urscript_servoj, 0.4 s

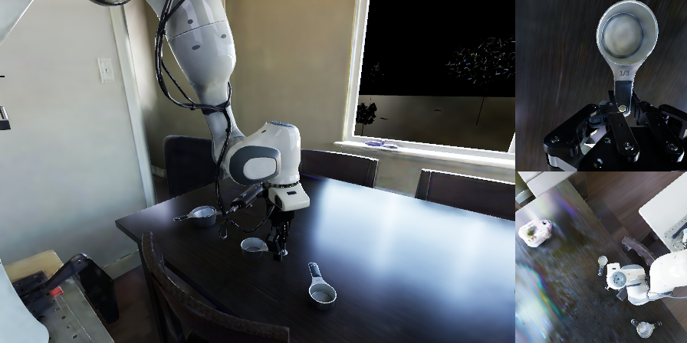R joints 2 38 -10 -125 21 162 48, 526 -101 50, 0 0 -100, 96 27 0, 23. Camera 69 -423 478, 71 62 -33, 65 -76 -1
servoj([0.0342, 0.6668, -0.1752, -2.1815, 0.3740, 2.8300, 0.8348])
rq_move(187)

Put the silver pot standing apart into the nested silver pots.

servoj([0.0435, 0.6584, -0.1850, -2.1885, 0.3634, 2.8227, 0.8442])
rq_move(255)
